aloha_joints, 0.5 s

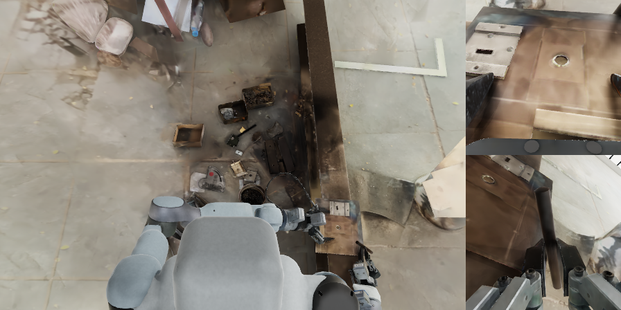R joints -129 69 51 103 -5 23 10, 201 -474 24, 91 -18 -37, 7 -82 57, 12. L joints 18 -88 68 -74 -44 11 3, 292 -376 5, 5 -87 -49, -100 -6 0, 101. Camera -41 -15 1315, 43 2 -90, 1 -100 -1
[0.314, -1.533, 1.192, -1.297, -0.771, 0.191, 0.054, 1.00, -2.256, 1.207, 0.888, 1.802, -0.085, 0.407, 0.180, 0.12]

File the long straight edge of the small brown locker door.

[0.321, -1.524, 1.211, -1.282, -0.768, 0.214, 0.045, 1.00, -2.131, 1.157, 0.858, 1.818, -0.065, 0.278, 0.146, 0.00]
